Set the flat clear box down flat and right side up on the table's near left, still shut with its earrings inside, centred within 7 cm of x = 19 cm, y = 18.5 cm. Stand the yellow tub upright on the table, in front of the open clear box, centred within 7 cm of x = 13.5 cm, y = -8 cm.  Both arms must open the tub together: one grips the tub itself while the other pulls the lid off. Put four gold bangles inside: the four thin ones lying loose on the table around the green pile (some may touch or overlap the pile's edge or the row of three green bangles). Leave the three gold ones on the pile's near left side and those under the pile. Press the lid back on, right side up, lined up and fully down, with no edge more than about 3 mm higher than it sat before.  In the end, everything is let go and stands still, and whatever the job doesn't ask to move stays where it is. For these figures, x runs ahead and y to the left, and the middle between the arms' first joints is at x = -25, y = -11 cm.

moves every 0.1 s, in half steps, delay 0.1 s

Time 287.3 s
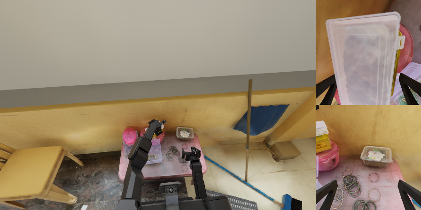C546 R561765380490534594599502510099e584779265 L490768430485591539554540426099e459716343

hold
L502502500500500500460
L500502500500500500460
L500502500498500500460
L500500500498500500460
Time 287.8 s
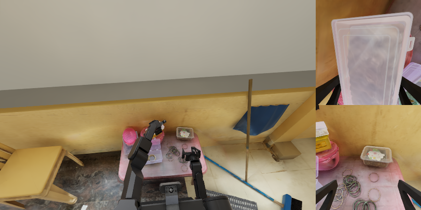C546 R561765379490534594599502510099e584779265 L490769430485591539554540426084e459716343

L498498500500500500460
L496498502500500500460
L502480496
L503464490
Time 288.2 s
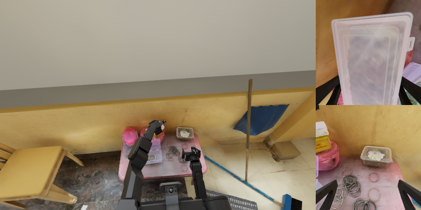C546 R561765379490534594599502510099e584779265 L490768429484591538554540426084e459716343

L506454478
L505452470
L508466481507502495490
L508480497506502497490
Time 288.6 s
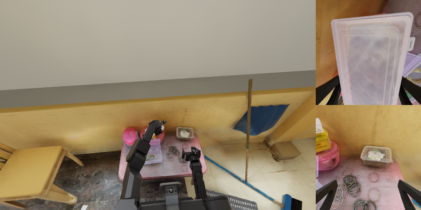C546 R561765379490534594599502510099e584779265 L489763424483592536553540425084e455720341

L508484503
L504488504
L506488505
L504488504
L504490502
L502492502
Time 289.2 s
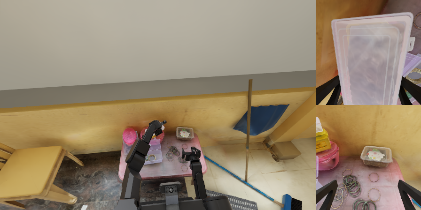C546 R561765379490534594599502510099e584779265 L490762424483591538553540426084e454722340

L502494502
hold
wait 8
L480500482500504500490
L459502462498508500490
